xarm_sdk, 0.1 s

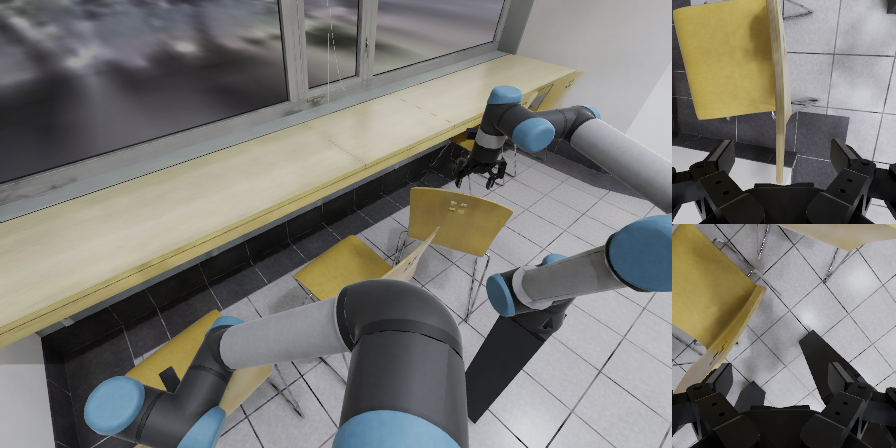R 329 -299 324, 2 -1 -100, -67 -74 0, 85. L 351 715 135, 26 2 -97, -96 -5 -26, 85. Camera -70 564 941, 58 -46 -68, -62 -78 0
right.set_servo_cartesian([329.4, -299.0, 323.5, -179.8, -1.4, -42.2])
right.set_gripper_position(850)
left.set_servo_cartesian([351.4, 715.2, 135.2, -165.0, 0.6, -86.9])
left.set_gripper_position(850)

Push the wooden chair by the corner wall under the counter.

right.set_servo_cartesian([346.7, -294.4, 322.2, -179.7, -3.1, -39.7])
left.set_servo_cartesian([351.3, 715.0, 134.9, -165.0, 0.6, -86.9])
